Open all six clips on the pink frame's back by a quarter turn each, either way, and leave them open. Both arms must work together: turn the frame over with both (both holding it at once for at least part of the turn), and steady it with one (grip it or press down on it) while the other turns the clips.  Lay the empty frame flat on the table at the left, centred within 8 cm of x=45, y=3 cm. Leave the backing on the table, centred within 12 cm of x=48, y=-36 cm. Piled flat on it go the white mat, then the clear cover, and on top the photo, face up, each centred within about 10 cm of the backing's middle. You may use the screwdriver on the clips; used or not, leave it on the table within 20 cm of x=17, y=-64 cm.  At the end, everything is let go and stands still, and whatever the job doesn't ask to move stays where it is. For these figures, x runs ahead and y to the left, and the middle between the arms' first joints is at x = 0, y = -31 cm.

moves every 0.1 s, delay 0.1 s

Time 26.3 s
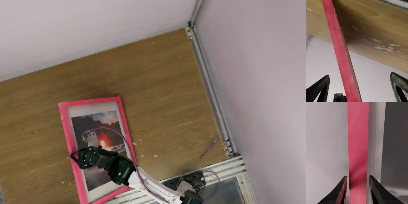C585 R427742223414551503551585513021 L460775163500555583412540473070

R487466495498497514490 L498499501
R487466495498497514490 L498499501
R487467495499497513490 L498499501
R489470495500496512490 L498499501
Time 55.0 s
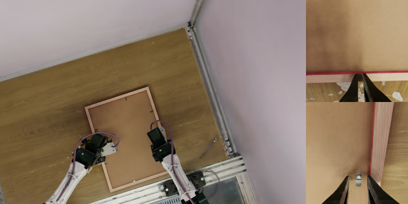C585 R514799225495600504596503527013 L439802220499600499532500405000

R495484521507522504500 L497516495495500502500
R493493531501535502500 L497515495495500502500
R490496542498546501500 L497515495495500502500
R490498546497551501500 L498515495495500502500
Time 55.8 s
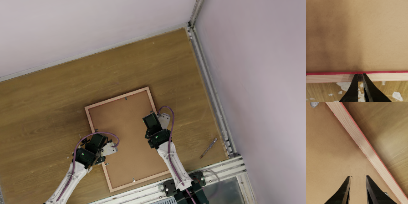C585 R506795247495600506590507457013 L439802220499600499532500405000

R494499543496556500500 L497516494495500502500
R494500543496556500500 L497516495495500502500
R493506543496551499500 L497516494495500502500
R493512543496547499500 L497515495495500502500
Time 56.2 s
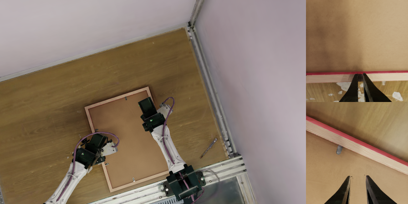C585 R502795262496600506558507419013 L439802220499600499532500405000

R498512527497533498500 L497515494495500502500
R503509511498521498500 L497515495495500502500
R507503499498512498500 L497516495495500502500
R507499498500507498500 L497515495495500502500
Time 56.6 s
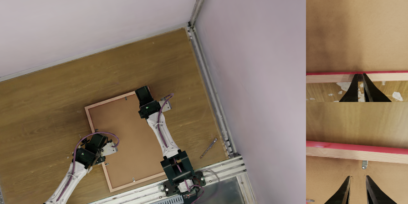C585 R499798269497600504536505407013 L439802220499600499532500405000

R507499499500504498500 L497515495495500502500
R506499499500503498500 L498515495495500502500
R506499499 L498515495496500502500
R506499499 L498516495495500502500
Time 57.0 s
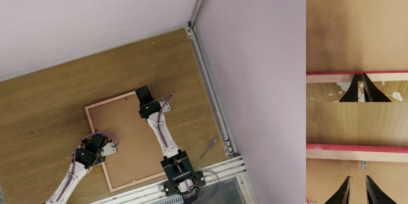C585 R500798269497600504533504406013 L439802220499600499532500405000

R506499499 L497515495495500502500
R506499499 L496516495495500503500
R505499499 L497516495495500502500
R504499499 L497515495495500502500
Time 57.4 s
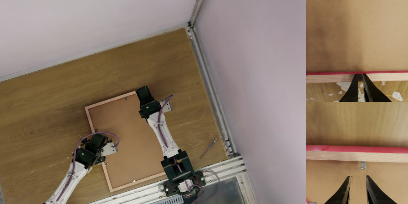C585 R500798269497600503532504405013 L439802220499600499532500405000

R503499499 L497515495495500502500
R503499500 L497516495495500502500
R503499500 L497516495495500502500
R503499500 L497515495495500502500
R503499500 L497515495495500502500
R503499500 L497515495495500502500
R502499500 L497515495495500502500
R502499500 L497515495496500502500
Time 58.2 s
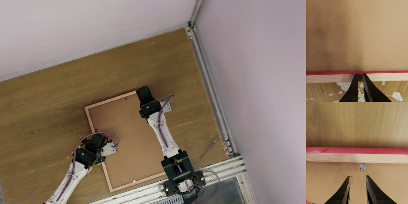C585 R501798269498600503532504405013 L439802220499600499532500405000

L497516495495500502500
L497516495495500502500
L497515494495500502500
R500506498498499499514 L497515494495500502500
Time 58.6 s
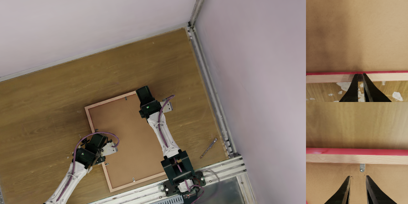C585 R501798269498600503532504405013 L439802220499600499532500405000

R500512497496499498514 L497515495495500502500
R500515496496499498510 L497515495495500502500
R501518496495499497500 L497515495495500502500
R501519496495499497500 L498515495495500502500
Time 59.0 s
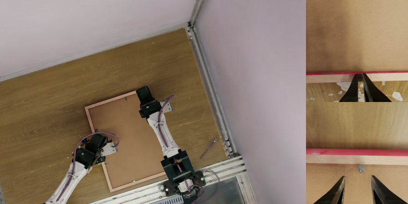C585 R501799269499600502532502405026 L439802220499600499532500405000

R501520496495500497500 L497515495495500502500
R501521495494500498500 L497515495495500502500
R501523495494500497500 L497515495495500502500
R501520495494500498500 L497516495496500502500
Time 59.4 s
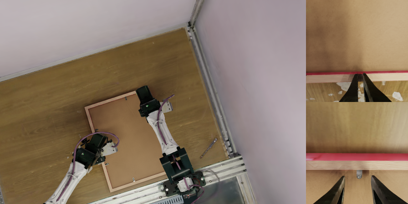C585 R502803268501600499532498405026 L439802220499600499532500405000

R500517496495499498500 L497516495495500502500
R499512497497499499500 L497516495495500502500
R499512497497499499500 L497516494495500503500
R499512497497499499500 L497516494495500502500
R500512497497500499500 L497515495495500502500
R500512497497499499500 L496515495495500502500
R500512497497499499500 L497516495495500502500
R499512497497499499500 L497515495495500502500
R499512497497499499500 L497515495495500502500
R499512497497499499500 L497516495495500502500
R500512497497500499500 L497516495495500502500
R500512497497500499500 L497516495495500502500
R500511497497500499500 L498515495495500502500
R500511497497500499500 L498515495496500502500
R500511497497499499500 L498516495496500502500
R500512497497500499500 L497515495495500502500
R500511497497500499500 L496515495495500503500
R500511497497500499500 L496516494495500503500
R500511497497500499500 L497516495495500502500
R500511497497500499500 L496515495495500502500
R500511497497500499500 L496515495495500502500
R500511497497500499500 L497515495495500502500
R500511497497500499474 L497516495495500502500
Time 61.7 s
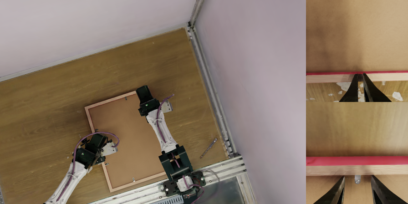C585 R502803268502600498532498405026 L439802220499600499532500405000

R500511498497500499474 L497516495495500502500
R501511495496500499486 L497515495496500502500
R501511496497500499500 L497515494495500502500
R501511496497500499500 L497516494495500502500
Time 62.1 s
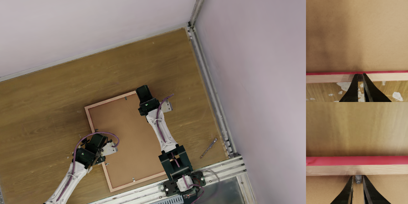C585 R502804268501600498532498405006 L439802221499600499532500405000

R501511496497500499500 L496516494495500503500
R501511496497476499496 L497516494495500502500
R501511496497453500496 L497516494495500502500
R501511496496432500496 L496516495495500502500
R502511496496418501496 L496516495495500502500
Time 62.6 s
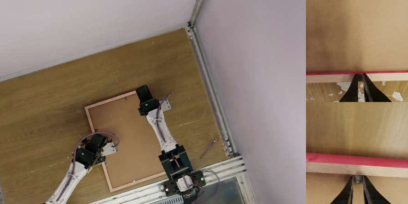C585 R501804268501600499560498420006 L439802221499600499532500405000

R502511495496412501496 L497515494495500502500
R502511495496406501496 L497516494495500503500
R502511494496401500496 L497516494495500503500
R503511494496400500496 L496516495495500502500
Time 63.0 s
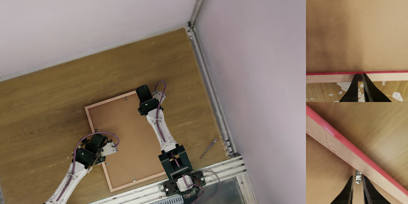C585 R501804268500600499598500478006 L439802221499600499532500405000

R504511494496421499496 L496516495495500502500
R505511494496444499496 L496516495495500503500
R505511494496465498496 L497516494495500503500
R504511493496481498496 L497515495495500502500
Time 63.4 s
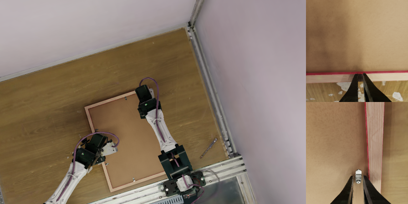C585 R500803268500600500596501528006 L439802221499600499532500405000

R504511493496489498496 L496515495495500502500
R504511493496493498496 L496516495495500503500
R504511493496495498496 L497516495495500503500
R504511493496496498496 L497516494495500502500
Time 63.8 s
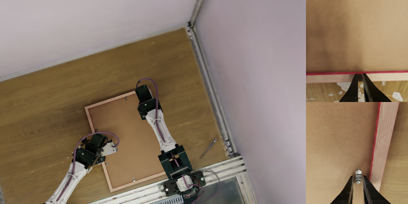C585 R500803268500600500594501534006 L439802221499600499532500405000

R504511493496496498496 L496515495495500502500
R501496499501498500514 L496516495495500503500
R498480504505500502508 L496516495495500503500
R500477502505502502506 L497515495495500502500
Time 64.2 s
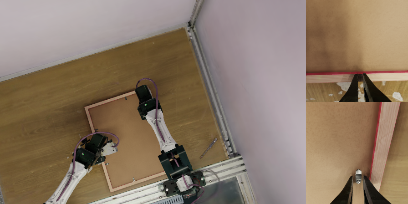C585 R501803268500600500594500534016 L439802221499600499532500405000

R501474498504503502500 L496515495495500502500
R480473508503503502500 L496515495495500502500
R460471517503502501500 L497515495495500502500
R441470529503502501500 L497516494495500503500
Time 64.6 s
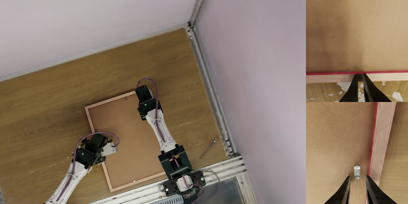C585 R499800269501600498595499531013 L439802221499600499532500405000

R431480529501501500500 L497516494495500503500
R431494528500501501500 L497515495495500502500
R434501531501501502500 L496515495495500502500
R456498522502502502500 L496515495495500503500
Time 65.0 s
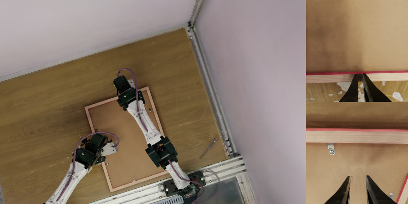C585 R473801284499600504594500533013 L439802221499600499532500405000

R478493508 L497516494495500503500
R498487491 L497515495495500502500
R501484493 L496516495495500502500
R498484497 L496515495495500503500
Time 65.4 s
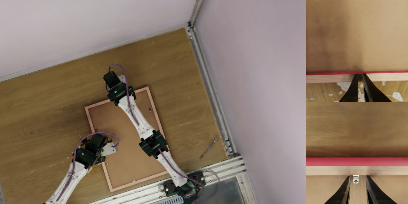C585 R471802284501600501595499531013 L439802221499600499532500405000

R496484500502500503500 L496516495495500503500
R495484501502500503500 L496515495495500502500
R495484501502499503500 L496515495495500502500
R495484501503499503500 L496515495495500502500
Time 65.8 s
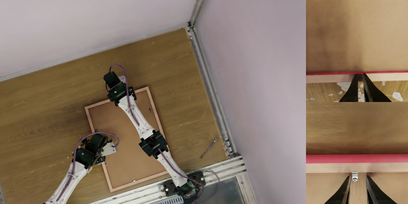C585 R471802284501600500595499531013 L439802221499600499532500405000

R494486502503500503500 L497515494495500503500
R494487502503500503500 L497515495495500503500
R495486502503499503500 L497516494495500503500
R494486502503499503500 L496515495495500502500
R494486502503499503500 L496516495495500502500
R494486502503499503500 L496515495495500503500
R494486502503499503500 L497515495495500503500
R494486503503499504500 L497516495495500502500
R494487503503499503500 L496515495495500502500
R494487503503499503500 L496515495495500503500
R494487503503499503500 L497515495495500503500
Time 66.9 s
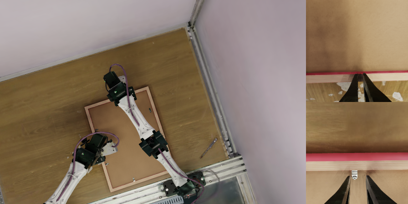C585 R471801284501600501595499531013 L439802221499600499532500405000

R495489501502499503500 L497515495495500502500
R496491500502499503500 L496516495495500502500
R496491500502499503500 L496516495495500503500
R496491500 L496516495495500502500
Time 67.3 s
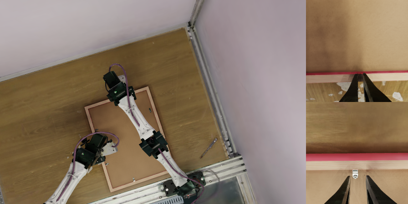C585 R471802284501600500595499531013 L439802221499600499532500405000

R495488501502499503500 L496515495495500502500
R495487502503499503500 L496516495495500503500
R495486502503499503500 L497516494495500503500
R494487503503499503500 L497515494495500502500
R495487502503499503500 L496516495495500502500
R494486502503499504514 L496515495495500503500
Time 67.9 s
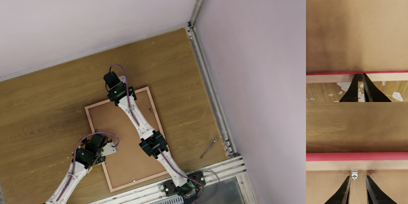C585 R471801284501600501595499531013 L439802221499600499532500405000

R494488500503499503514 L497516495495500503500
R495488499502499503510 L497515494495500503500
R495488499502499503500 L496516495495500502500
R495486500503499503500 L496516495495500502500
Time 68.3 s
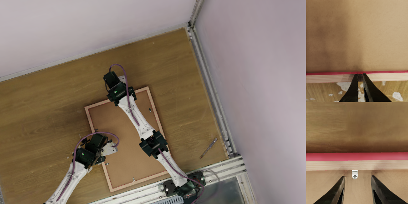C585 R471802284501600500595499531026 L439802221499600499532500405000

R495486500503500503500 L496516495495500503500
R495486500503499503500 L496515495495500503500
R494485501503499503500 L496515495495500502500
R494484501503500504500 L496515495495500502500
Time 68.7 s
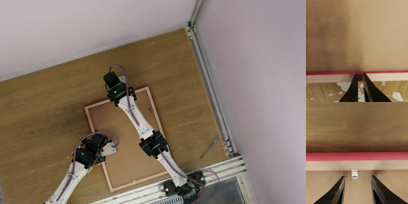C585 R471802283502600500595498531026 L439802221499600499532500405000

R494484501503500504500 L496516495495500503500
R494484502504500504500 L497515494495500503500
R495484501504500503500 L497515495495500502500
R495484501503500503500 L496515495495500502500
R494482502504500504500 L496516495495500503500
R494481502504500504500 L497516495495500503500
R494481503504500504500 L497516494495500503500
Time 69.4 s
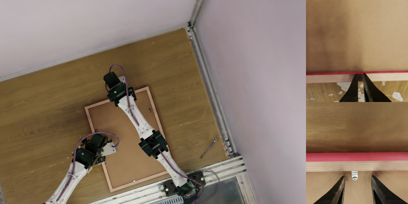C585 R471803283502600500595498531026 L439802221499600499532500405000

R494481502504500504500 L496515495495500502500
R494481502504500504500 L496515495495500502500
R494481502504500504500 L496516495495500503500
R494481502504500504500 L497516495495500503500
R494481502504500504500 L496515495495500502500
R494482502504500504500 L496515495495500502500
R494482502504500504500 L496516495495500503500
R494482502504500504500 L497516494495500503500
R494481502504500504500 L497515495495500502500
R494481502504500504500 L496515495495500502500
R495482502504500504500 L496515495495500503500
R495486501503500503500 L497515495495500502500
R496488501502500503500 L496516495495500502500
R496489501502500502500 L496516495495500502500
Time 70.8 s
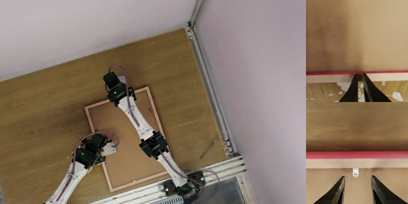C585 R471801283501600501595499531026 L439802221499600499532500405000

R496489501502500502500 L497516494495500503500
R496497500501500501500 L497515494495500503500
R496504498500500501500 L497515495495500502500
R496507498499500501500 L496516495495500503500
R498510497498500500500 L496515495495500502500
R498509498 L496516495495500503500
R498510498498500500500 L496515495495500502500
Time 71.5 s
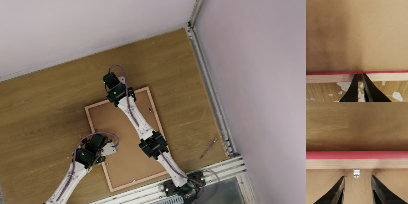C585 R471802283501600500595499532026 L439802221499600499532500405000

R499518497497500498500 L497515495495500502500
R500523496495500498500 L496515495495500503500
R500523496496500498500 L497516494495500503500
R499520496496500498500 L497515495495500502500
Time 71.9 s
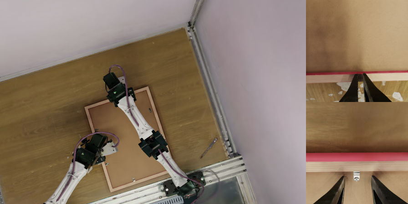C585 R471803283502600499595498532026 L439802221499600499532500405000

R500519496496500498500 L496515495495500502500
R500519496496500498500 L496515495495500503500
R499519496496500499500 L497516495495500503500
R500519496496500499500 L497516494495500502500
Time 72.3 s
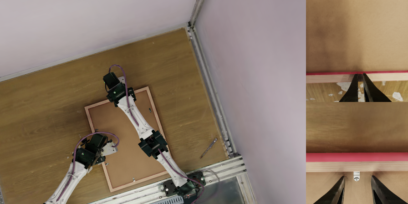C585 R471803283502600499595498532026 L439802221499600499532500405000

R500519496496500498500 L496515495495500502500
R500519496496500498500 L496515495495500503500
R500519496496500498500 L496515495495500503500
R500519496497500498500 L497516495495500502500
R500519496497500499500 L496516495495500502500
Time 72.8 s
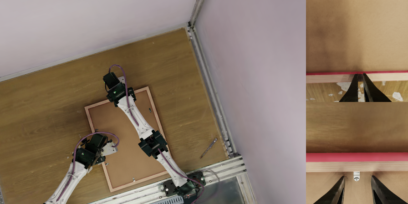C585 R471803283502600499595498532026 L439802221499600499532500405000

R500519496496500499500 L496515495495500503500
R500519495496500499474 L497515495495500503500
R500519496496500498474 L497515495495500502500
R501519496497500498486 L496515495495500502500
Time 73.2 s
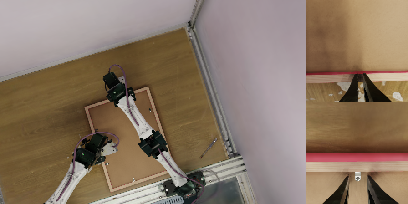C585 R470803283501600499595499532005 L439802221499600499532500405000

R502519496497500498500 L496515495495500503500
R501519496497500498500 L497516494495500503500
R502519496497500498500 L497515494495500503500
R501519496496477498496 L496515495495500503500
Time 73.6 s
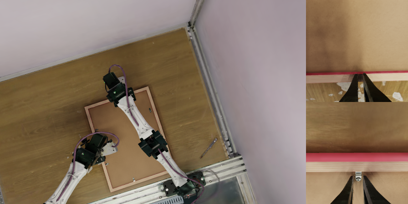C585 R470803283501600499595499532006 L439802221499600499532500405000

R502519496496453498496 L495515495495500503500
R501519496496432499496 L495516495495500503500
R501519496496417499496 L496516495495500503500
R501519496496410499496 L496515495495500503500
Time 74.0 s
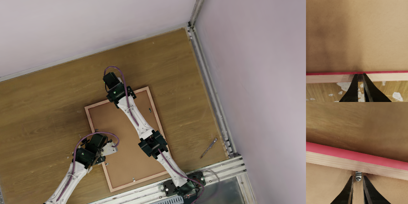C585 R470803283501600499575500566006 L439802221499600499532500405000

R501519496496407499496 L496515495495500503500
R501519496496404499495 L495516495495500503500
R501519496495400500495 L496515495495500503500
R501519495495420499495 L496516495495500503500
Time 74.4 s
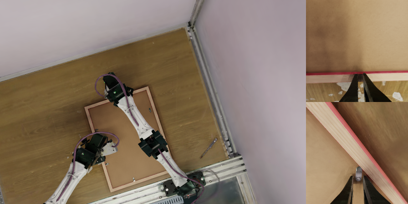C585 R471803283501600499503501600006 L439802221499600499532500405000

R501519495496443499495 L496515495495500503500
R502519496496464498496 L495516495495500502500
R502519496496481498496 L496515495495500503500
R502519495496489498496 L496516495495500503500
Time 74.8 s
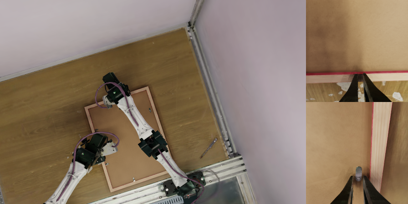C585 R471803283501600499469501595006 L439802221499600499532500405000

R502519495496493498496 L497516494495500502500
R502519495496495498496 L496515495495500502500
R502520495496496498496 L496515495495500503500
R502520495496496498496 L496516495495500503500
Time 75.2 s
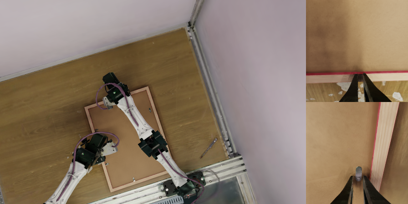C585 R471803283501600499466501594006 L439802221499600499532500405000

R502519495496497498496 L496515495495500503500
R502520495496497498496 L496515495495500503500
R502520495496497498496 L496515495495500502500
R502520495496497498496 L496516495495500503500
R502519495496497498496 L496516495495500503500
R502519495496497498496 L497515494495500502500
R500500499500499500514 L496515495495500502514
R498481503504500502508 L496515495495500503512
